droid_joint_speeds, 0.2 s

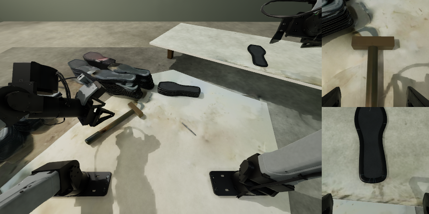R joints -25 97 106 -55 1 1, 410 -472 308, 63 -31 -71, -43 -90 0, 93. L joints 5 51 37 -44 32 40, 230 210 137, 50 -49 -72, -70 -71 0, 70. Camera -14 0 463, 61 0 -79, 0 -100 0

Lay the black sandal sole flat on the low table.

done
